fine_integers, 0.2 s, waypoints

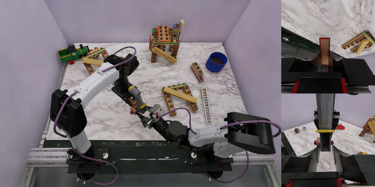R 181 38 153, 71 70 2, 70 -71 5, 44. L 232 86 147, -6 -10 -99, 70 -71 2, 31. Camera -107 49 848, 48 -1 -88, -1 -100 0
18148,3773,15331,-17435,-7626,-18123,4425,23181,8625,14668,28418,11675,-1497,3120

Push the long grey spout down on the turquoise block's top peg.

18186,3781,16700,-16950,-7078,-18363,4476,23217,8779,14355,28574,11709,-1335,0
